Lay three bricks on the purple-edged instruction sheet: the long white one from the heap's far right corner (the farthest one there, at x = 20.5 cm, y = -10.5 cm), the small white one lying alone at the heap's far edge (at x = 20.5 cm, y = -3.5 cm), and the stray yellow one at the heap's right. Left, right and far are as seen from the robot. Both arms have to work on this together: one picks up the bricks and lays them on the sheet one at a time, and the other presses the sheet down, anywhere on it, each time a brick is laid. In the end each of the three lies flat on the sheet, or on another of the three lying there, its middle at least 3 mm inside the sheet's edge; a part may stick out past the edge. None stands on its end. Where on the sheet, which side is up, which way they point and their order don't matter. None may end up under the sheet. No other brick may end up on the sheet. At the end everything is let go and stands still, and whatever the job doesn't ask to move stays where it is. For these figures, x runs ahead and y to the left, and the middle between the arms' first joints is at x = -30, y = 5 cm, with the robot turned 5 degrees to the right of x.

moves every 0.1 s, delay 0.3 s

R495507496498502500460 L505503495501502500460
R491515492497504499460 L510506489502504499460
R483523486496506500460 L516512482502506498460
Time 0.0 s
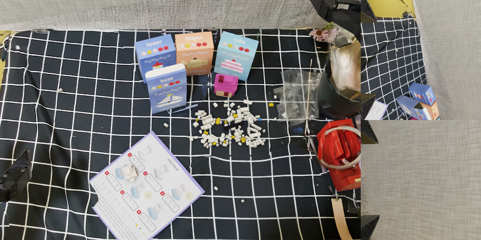C568 R570625365485526595599500516108e586651238 L436660308522558578596500472108e441648187

R481528483495507500460 L518515479503507499460
R481524485495505500460e496504488 L514514481502506499460e504481465
R484524485496505500469e501503487 L514515481501506498460e496477466
R489528485496507499482 L515515479501507500460
R483533482494507500494 L517517478501507499464
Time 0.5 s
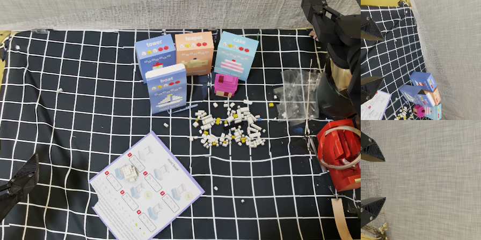C568 R564634360495532595600500505055e579653233 L443662303531553579593501463057e447645176

R483532482494507501500 L519517479502507498476
R484532482495507501500e495503483 L520518480502507498490e490473475
R486533482495507500500e500502485 L520518480502507497500e481472477
R488535483494507500500 L520520479501508498500
R488535483494507501500 L520520480501507498500
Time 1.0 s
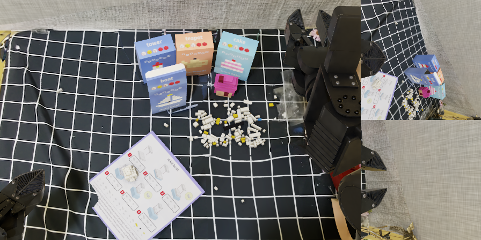C568 R558646353508539592600501491031e574655226 L451668294542548577588501452000e448635163

R488534483495507501500 L520518482502507498500e485483491
R489535484494507501500 L520519484502507498500e479484494
R490537484493507501500e502500497 L522521483501508498500
R492534486494507501500 L522520485501507498500
R494535488494507501500 L521520487502506498500e489498503
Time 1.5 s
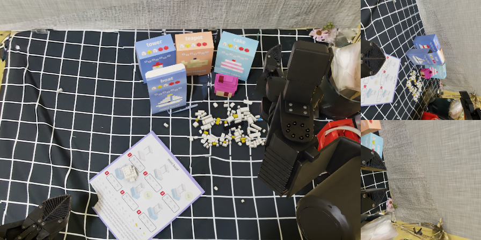C568 R554662345520546586597501477031e572655219 L461676285553542574581501441000e441626156

R494537489492508502500e501500504 L521521489502506498500e486500506
R495536490492507502500e503500508 L521522489501506498500
R498534496492506502500 L521522494501506498500
R500534498491505503500 L520522498501505498500
R502529500492505503500e501499513 L517519499501504498500
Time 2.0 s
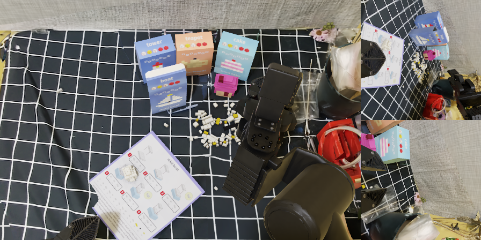C568 R550680338530557576593501463031e572655219 L471685278562538568574501432000e436624157

R503519501495504501500 L512513500e494507508
R503514503496502501500 L509511502501501500500e494506508
R501514504495502502500e508498515 L509511504
R504512505496502502500e513498518 L508511504500502500500
R504508506497501501500 L506508504
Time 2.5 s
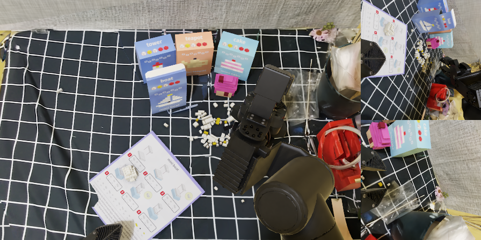C568 R550694337533567566590500456031e572655224 L479694277568535565569500428000e435629162

R502508503497501501500 L505506503
R502507503e510497512 L505505502
R502506502498501501500e514497514 L504505502
R503505503 L503505503
R501504503498500500500 L503505503501500499500e495503506
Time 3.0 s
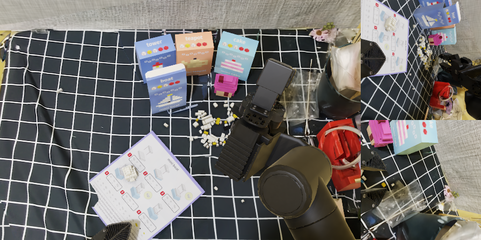C568 R551699339531573561588501453031e574654229 L482699278569535564568500427000e435632165

R501506502 L503504503e495503506
R502503502e507497509 L502503500
Re508498507
hold
hold
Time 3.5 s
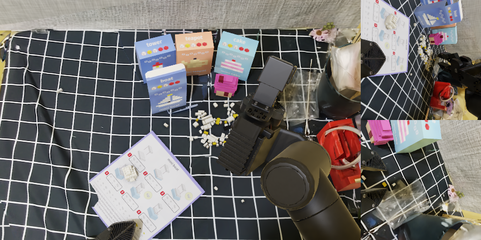C568 R552702340531575558588500453031e578653233 L484701279569534564568500427000e435634167

hold
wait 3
R502505504499500500485 L500507500
R504510507499500500485 L500513500
R506511508500501500489 L500514500
R506508506e510497509 L501510501
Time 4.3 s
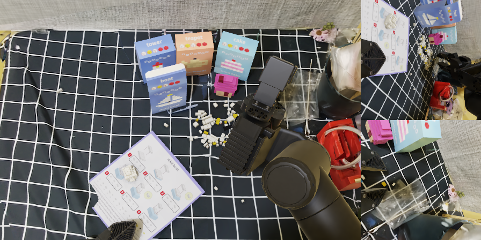C568 R552702340531575558588500453030e580653235 L484701279569534564568500427000e435634167

R504507505e512496510 L501508501
R504504505 L500506501
R502504504 L500505501
R502505503 L501505501
R502505503 L501505501e496502504
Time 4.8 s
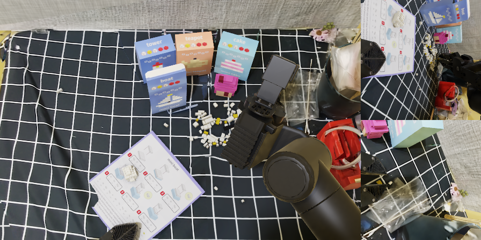C568 R554707343532575557588500452017e582652238 L484707278569534564568500426000e435636169

R502504503e509496507 L500506501e496502504
R501502502e510496508 L500505499
R502500502 L500505499
L499505499
L499504499
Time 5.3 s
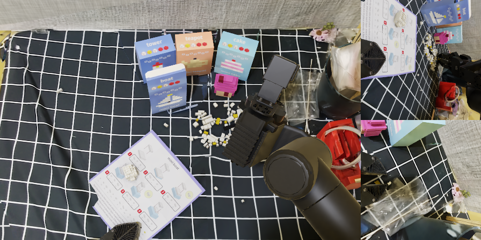C568 R555709344531576557588500452017e584651240 L484708279569533564568501426000e435637171

L499504498
L499504498
L499504499
L499504499
L499504498
L499504498
L499504499
L499504499
L499504498
L499504498
R500500500500499500489 L499504499
R500500500500499500489 L499504499
R500500499500500500492 L499504499
L499504498
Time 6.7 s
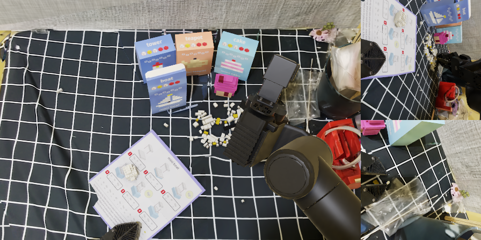C568 R556709344532575558588500452016e585650241 L484708279569533564568501426000e435637171

L499504498
L499504499
R494493496501497500500 L499504499
R490486491501495500500 L499504498
R482483486501494500500 L500503499
R476484483502494499500 L500502499
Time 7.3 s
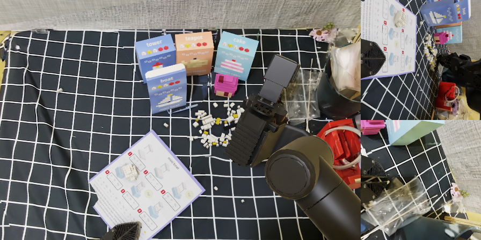C568 R555708344531575558588500453009e586650240 L484708279569533564568501426000e435637171

R477489484502494499500 L500501499
R475493484501495500500
R472493483501495500500 L499502499
R467493481501495500500 L499502499
R467495481501495500500 L499502499
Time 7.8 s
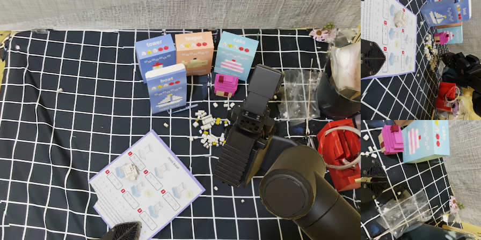C568 R546702338526573563592500461009e586651237 L484708279569533564568500427000e435637171

R467497481501495500500
R468498481500496500500
R467500481500496500500
R467502482500497500500
R468504481500497500500
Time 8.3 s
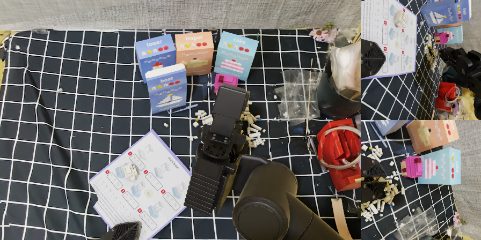C568 R530699329522572566595500469009e581653234 L484708279569533564568500427000e435637171

R468506482500497500500
R469508482499497500500
R471508483499497500500
R481505489
R486508491499499500500e494499504
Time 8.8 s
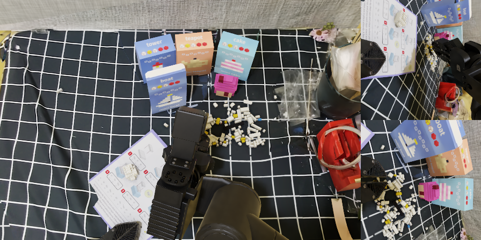C568 R514700321518572567597500474009e573654232 L484708279569533564568500427000e435637171

R487509493499499500500e495498505
R487508494
R489506496499499500500
R492506496
R494504498
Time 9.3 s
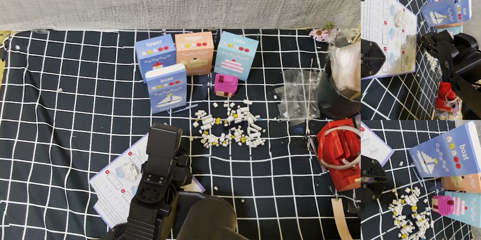C568 R504704316516573567597500477009e567653233 L484708279569533564568500427000e435637171

R495503498
R496502499500499500500
R496502499
R496503498
R496503498
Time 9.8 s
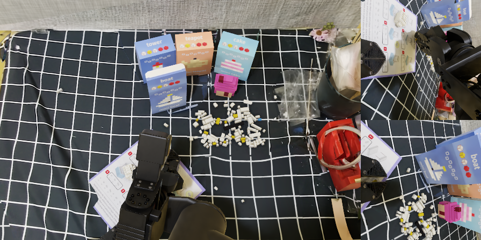C568 R500707314515574566597500478009e566653234 L484708279569533564568500427000e435637171

R498501500
hold
hold
hold
hold
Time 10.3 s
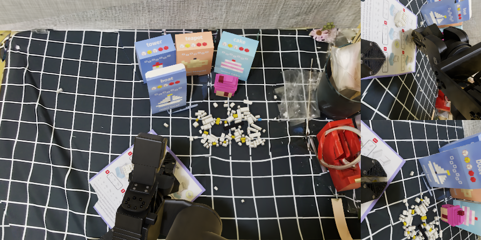C568 R499708313514574566598500478009e565652236 L484708279569533564568500427000e435637171

R500500500499500500508 L500502499
R500500500499500500508 L500503499
R504490505501501500506 L500503499
R508481509502502500500 L500503499
R515482518501504500500 L500503499
R521487525500506500500 L500503499
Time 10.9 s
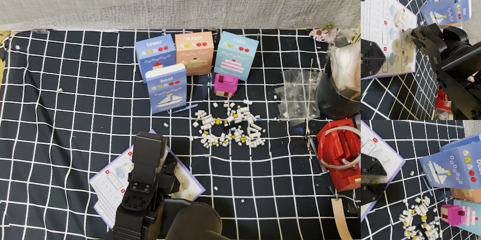C568 R499707313515574565598500478014e566652236 L484708279569533564568500426000e435637171

R525489528501506500500 L500503499
R525493528500506501500 L500502499
R525498528499507500500 L500501499
R525500530499507500500
R524504530499507501500
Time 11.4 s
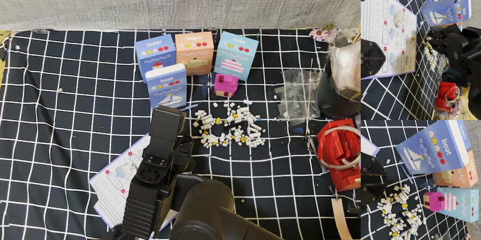C568 R508701323520573565596500470015e568651240 L484708279569533564568500426000e435637171

R523506528499506501500
R520506524498506500500e504492518
R515504519498505500500e504492517
R510505516
R505509510
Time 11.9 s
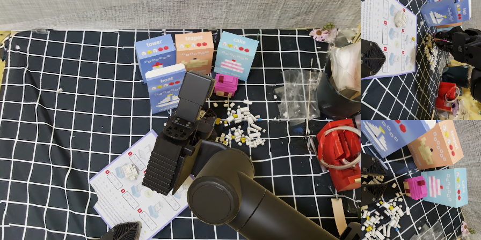C568 R520702336526575561591501460015e570649246 L484708279569533564568500426000e435637171

R504510507
R503508506
R502506505e504496508
R502505504e505495509
R502503505
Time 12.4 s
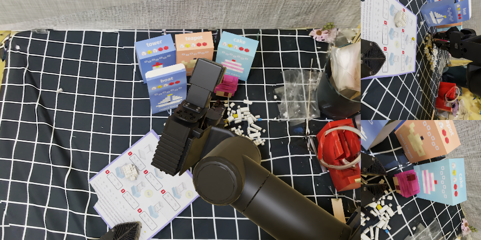C568 R524706342528575559590500457015e570647251 L484708279569533564568500426000e435637171

R501504504
R501505504
R500504503
R500502501
Re504497505
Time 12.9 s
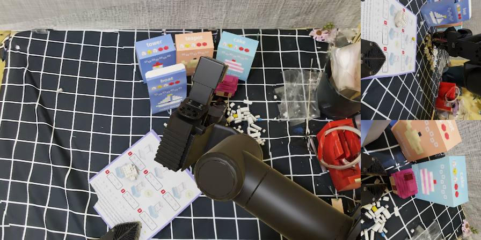C568 R526708344529575559590500457015e571645253 L484708279569533564568500426000e435637171

Re504498505
hold
hold
hold
hold
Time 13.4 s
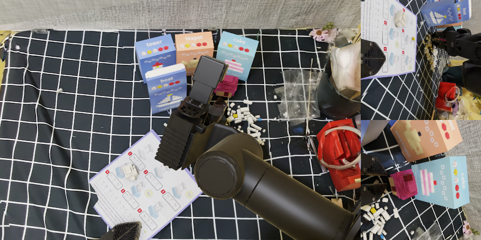C568 R525709345528575559590500457015e572645255 L484708279569533564568500426000e435637171

hold
R499500500500500500491
R500500500500500500491
R500500500500500500493
R500500500
hold
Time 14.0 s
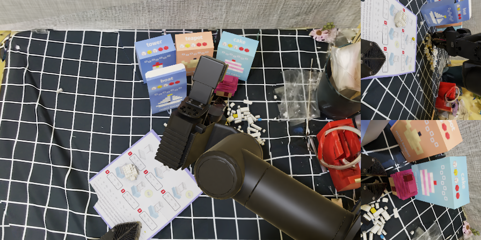C568 R525709345528576559590500457011e572645255 L484708279569533564568500426000e435637171

hold
R498493495501498500500
R497486490501497500500
R493482480502496499500
R490482472502495499500
R490488476502496500500
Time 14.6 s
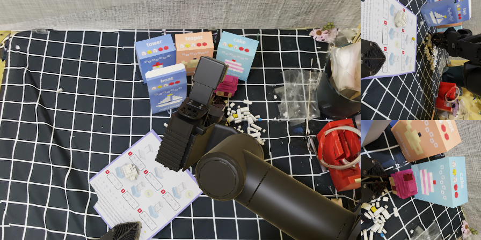C568 R525707343528575560591500458009e573645254 L484708279569533564568500426000e435637171

R492492476502497500500
R492493470501497500500
R490494468501496500500
R490497468501496500500
R490500466501497500500
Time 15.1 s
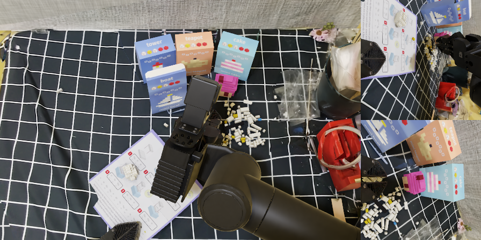C568 R521700332525573564593500463009e577648249 L484708279569533564568500426000e435637171

R490503466499498501500
R490506466498498501500
R492507468
R492508469499498501500
R494505480
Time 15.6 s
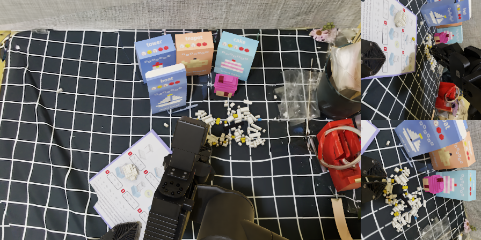C568 R516700316522572566595499469009e577652237 L484708279569533564568500426000e435637171

R496506486
R497507489500500501500
R496509487e495503484
R497507490499499500500e494502484
R498507490
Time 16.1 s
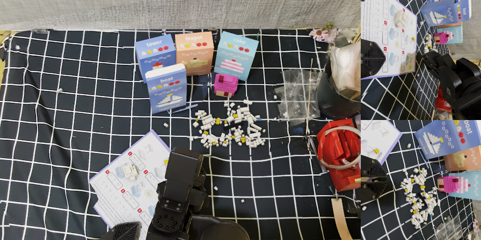C568 R513703305520573566596500471009e576654228 L484708279569533564568500426000e435637171

R499505493
R498504495499500501500
R497504494
R498504494e495501490
R498503495e495501489
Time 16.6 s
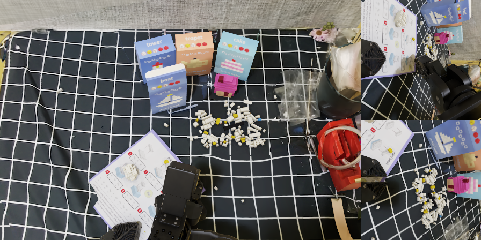C568 R512707300519574565596500472009e575655223 L484708279569533564568500426000e435637171

R499502497
hold
hold
hold
hold
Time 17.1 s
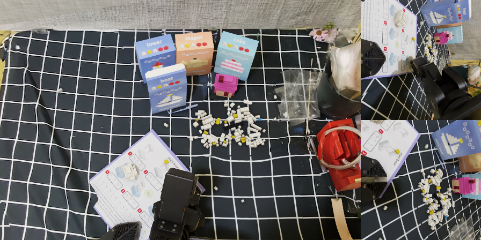C568 R511708298519574564596500472009e574655220 L484708279569533564568500426000e435637171

hold
hold
hold
hold
hold
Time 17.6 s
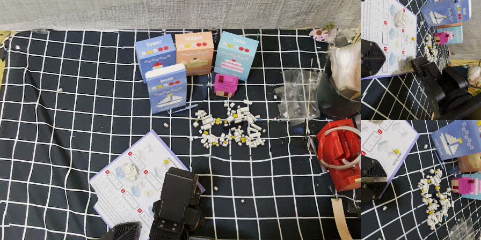C568 R511708299519574565596500472009e574655220 L484708279569533564568500426000e435637171

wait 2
R500500500499500500519 L500502499
R500500500499500500519 L500503499
R504492505501500500515 L500503499
R507484510502500500505 L500503499
R514483520 L500503499
R518486528501501500500e506499507 L500503499
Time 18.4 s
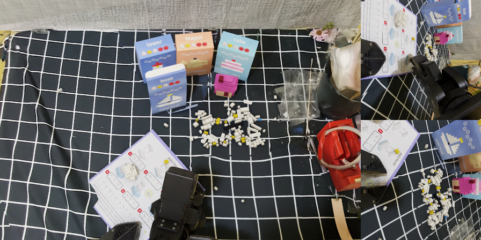C568 R511707299519574564596500472023e574655220 L484708279569533564568500426000e435637171

R520489529e504499505 L500503499
R519493527 L500502499
R520495528 L500501499
R520495529500501499500
R520496530
